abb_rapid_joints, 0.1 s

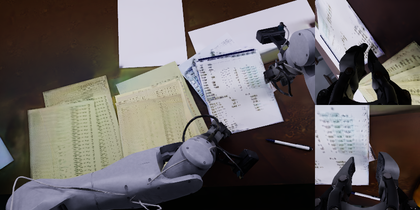R joints -21 -53 36 -58 -31 3 87, 536 -342 39, 8 2 -100, 19 -98 0, 38. L joints 37 -87 -11 -87 102 -38 -44, 393 -174 23, 45 -49 -75, -57 48 -66, 0. Camera 246 11 834, 27 -1 -96, -4 -100 0
T_ROB_R: MoveAbsJ [-21.2,-52.6,36.5,-58.0,-30.5,3.2,86.9], vmax, fine, tool0;
T_ROB_R: g_MoveTo 37.5;
T_ROB_L: MoveAbsJ [36.6,-86.6,-11.3,-86.5,102.1,-38.3,-44.2], vmax, fine, tool0;
T_ROB_L: g_MoveTo 0.0;

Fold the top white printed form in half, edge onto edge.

T_ROB_R: MoveAbsJ [-19.7,-55.7,35.3,-52.3,-31.0,1.5,87.5], vmax, fine, tool0;
T_ROB_R: g_MoveTo 36.1;
T_ROB_L: MoveAbsJ [36.6,-86.8,-10.7,-85.5,102.9,-37.5,-43.4], vmax, fine, tool0;
